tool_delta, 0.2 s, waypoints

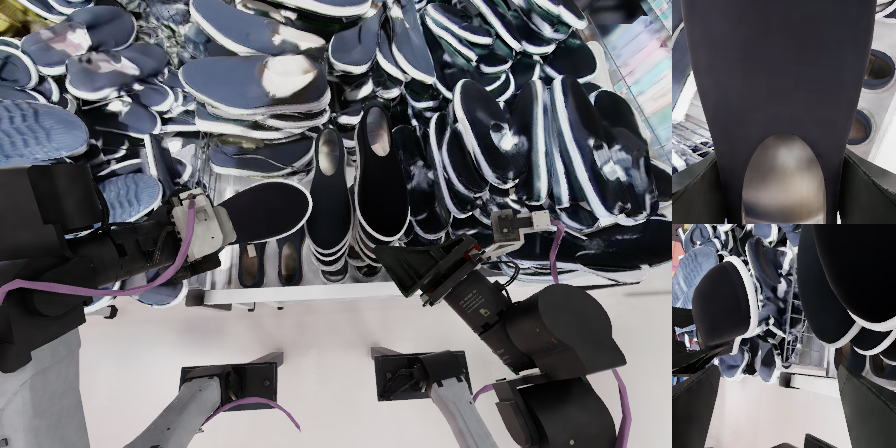R 92 391 103, -58 20 79, 50 86 14, 73. L -185 423 144, 55 67 50, 36 35 -86, 56. Camera 764, 2 94 35, 100 -3 0

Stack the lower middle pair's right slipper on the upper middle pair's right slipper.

R491481486512469476501 L546526511497533523487
